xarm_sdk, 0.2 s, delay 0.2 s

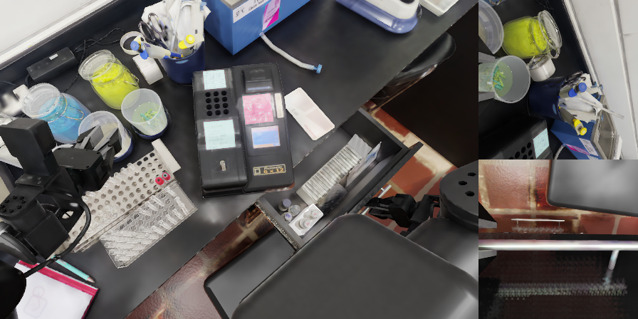R 11 -376 -132, 45 25 -86, 87 8 48, 23. L 483 120 204, 64 -58 -50, -67 -74 0, 31. Camera 160 26 674, 26 -19 -95, -58 -81 0
right.set_servo_cartesian([11.0, -375.9, -132.4, 150.7, -10.4, 101.3])
right.set_gripper_position(184)
left.set_servo_cartesian([483.0, 119.8, 203.9, 179.6, -60.2, -41.8])
left.set_gripper_position(247)

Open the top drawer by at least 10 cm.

right.set_servo_cartesian([-7.7, -384.7, -93.6, 151.5, -10.7, 101.9])
left.set_servo_cartesian([483.1, 119.9, 203.9, 179.7, -60.2, -41.9])
left.set_gripper_position(253)
